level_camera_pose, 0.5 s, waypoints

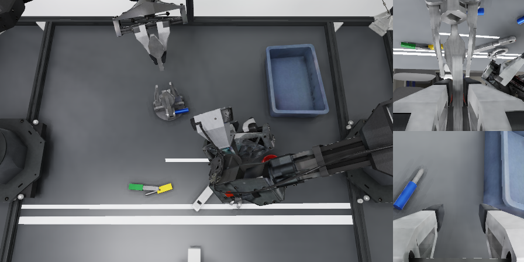R 106 628 211, 30 57 77, 84 -54 7, 33. L -90 551 338, 16 68 -71, 98 -2 20, 10. Camera 704, -1 96 29, 100 1 0
R527657303530557577584446507033 L478638334516568429598498520010

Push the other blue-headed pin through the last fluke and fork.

R523659303531550581592462489034 L478653333515566427598500520000
